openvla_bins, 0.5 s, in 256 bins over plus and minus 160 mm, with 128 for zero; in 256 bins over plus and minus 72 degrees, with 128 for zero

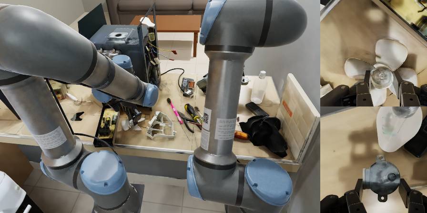R 401 -137 1118, 39 80 46, -46 60 -65, 54. L -124 65 1033, 6 75 66, -64 -48 60, 34. Camera 746, -7 -75 -66

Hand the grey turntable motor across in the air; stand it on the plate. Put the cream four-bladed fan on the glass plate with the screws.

128 128 128 128 128 128 40 125 91 95 128 128 128 1
